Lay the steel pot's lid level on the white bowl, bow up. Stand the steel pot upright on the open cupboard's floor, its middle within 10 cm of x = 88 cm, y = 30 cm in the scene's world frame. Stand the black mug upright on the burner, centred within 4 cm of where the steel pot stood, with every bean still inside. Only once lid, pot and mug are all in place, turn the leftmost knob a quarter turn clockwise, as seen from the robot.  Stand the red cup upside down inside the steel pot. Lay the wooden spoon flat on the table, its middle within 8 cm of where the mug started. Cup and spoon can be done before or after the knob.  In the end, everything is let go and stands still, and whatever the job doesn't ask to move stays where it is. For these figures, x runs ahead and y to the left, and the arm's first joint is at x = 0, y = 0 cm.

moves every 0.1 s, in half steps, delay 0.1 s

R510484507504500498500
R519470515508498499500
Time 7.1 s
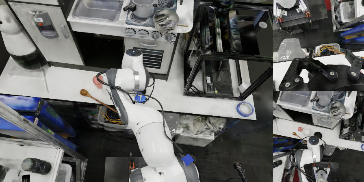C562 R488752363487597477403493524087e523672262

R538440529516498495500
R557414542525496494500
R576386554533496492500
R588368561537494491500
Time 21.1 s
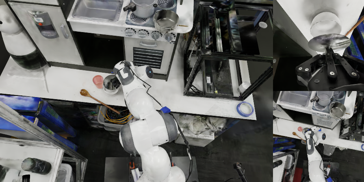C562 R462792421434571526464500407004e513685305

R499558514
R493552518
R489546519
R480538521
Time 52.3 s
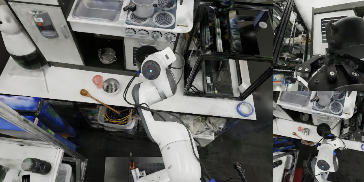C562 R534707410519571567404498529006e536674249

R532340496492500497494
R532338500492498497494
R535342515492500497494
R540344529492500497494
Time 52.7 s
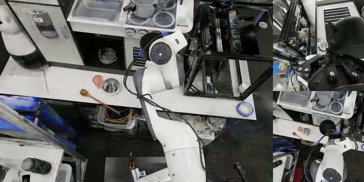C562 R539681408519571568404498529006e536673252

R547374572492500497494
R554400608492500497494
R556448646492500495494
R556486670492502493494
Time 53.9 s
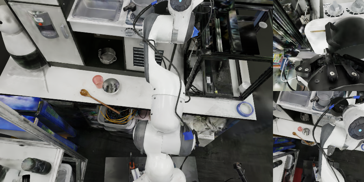C562 R556674448520573566404500529006e526680298

R511508493
R511508491
R511508491
R511508491
R509508491
R507506492
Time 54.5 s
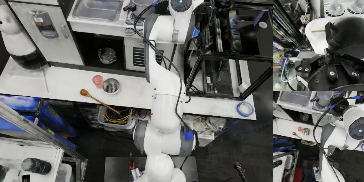C562 R557675448520573566404500529006e527680298

R502506494
R498504496
R496504500
R496504502
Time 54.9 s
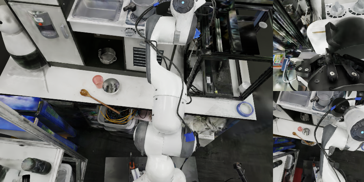C562 R557675447520573566404499529006e527680297

R498504502
hold
hold
hold
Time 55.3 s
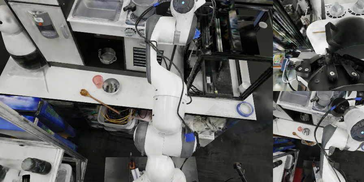C562 R557675447519573566404499529006e527680297

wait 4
R500502500498500500526
R500502500498500500526
R500502500498500500525
R502498500498502500515
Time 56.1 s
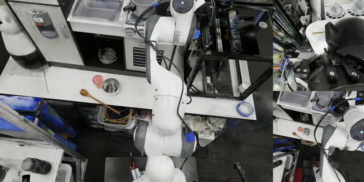C562 R556676447519573566404500528025e527680297

R504496498500502500506
R506494498
R503478492
R501462488
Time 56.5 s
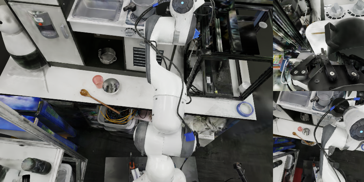C562 R557676447519573565404500528032e527680297

R488436471500498496500
R475418460503494492500
R442432440506476478500
R444456446506476478500
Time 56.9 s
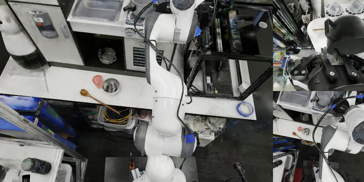C562 R555666443520571567403504525032e527679294

R413480426508462469500
R394500416511450459500
R375516401514440451500
R365536400514438443500
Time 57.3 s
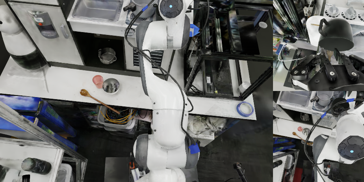C562 R543661435521564573403523508032e528675280

R367552404515438437500
R377574425517444431500
R386588444519450429500
R394602464519458425500
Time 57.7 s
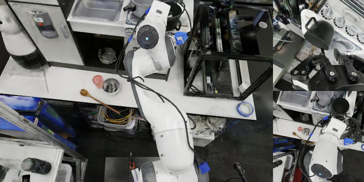C562 R525666426521551583418556487032e531672263

R403606477522462423500
R411606487523466426500
R412606494523468427500
R414604498523470427505
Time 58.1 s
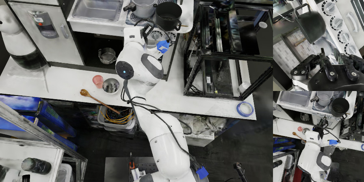C562 R511680426525531592453587484032e529672257

R412602500521470427505
R409600505521470429505
R409602511521470429500
R426598529516476443500
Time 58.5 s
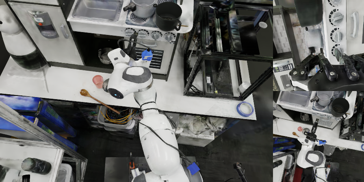C562 R497695427519507598500600493037e525672261

R445594546513482455500
R466574554508488475500
R482558555505492488500
R487534539
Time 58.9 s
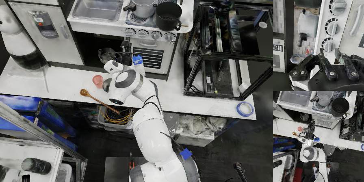C562 R494705433515500599517599497037e523672267

R488516525
R487508511500496506500
R490504505500496506500
R490506501500498506500
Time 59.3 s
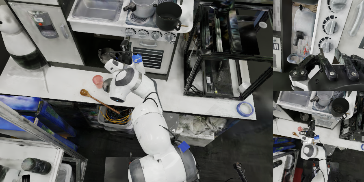C562 R493706436514499599518598498037e522673271

R490508501500498506500
R490510501
R492508501
R494506502
